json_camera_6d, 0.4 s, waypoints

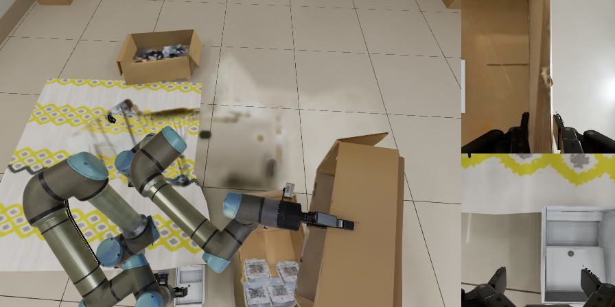R -252 593 924, 0 43 90, 100 -6 3, 88. L 297 186 548, 96 11 -26, -21 -37 -91, 30. Camera 1218, 0 -43 -90
{"right": {"position": [-0.252, 0.593, 0.924], "rotation": [-0.069, -0.902, 0.427, 0.998, -0.062, 0.030], "gripper": 0.088}, "left": {"position": [0.297, 0.186, 0.548], "rotation": [0.194, -0.923, 0.333, -0.208, -0.371, -0.905], "gripper": 0.030}}

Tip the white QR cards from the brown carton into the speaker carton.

{"right": {"position": [-0.252, 0.593, 0.923], "rotation": [-0.070, -0.902, 0.427, 0.998, -0.063, 0.030], "gripper": 0.088}, "left": {"position": [0.246, 0.186, 0.551], "rotation": [0.182, -0.926, 0.331, -0.453, -0.378, -0.807], "gripper": 0.000}}
